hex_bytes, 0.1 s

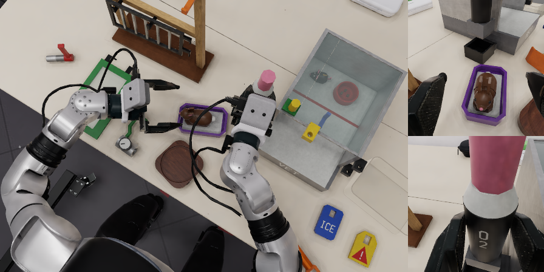R 111 702 256, 30 27 91, 95 2 -32, 41. L -59 744 244, 96 26 10, 10 0 -100, 77. Camera 849, 0 97 24, 100 0 0

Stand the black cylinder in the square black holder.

7F38028077FF8087F8FFF800800800800800800116
